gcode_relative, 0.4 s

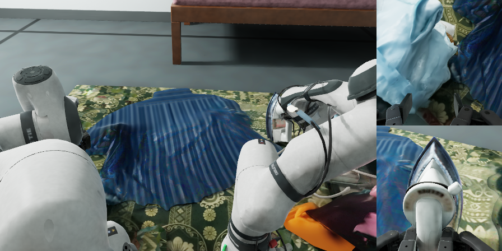R 389 -727 143, 68 -13 -72, -19 -98 0, 28. L 339 182 310, 30 0 -95, 25 -97 8, 65. Camera -325 129 889, 71 -35 -61, -45 -89 0

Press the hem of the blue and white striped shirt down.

T1 G91 G1 X26.5 Y51.6 Z18.0 A2.1 B10.9 C1.1 S0.4
T2 G91 G1 X-4.4 Y-60.4 Z-42.3 A-3.2 B5.3 C7.8 S42.0
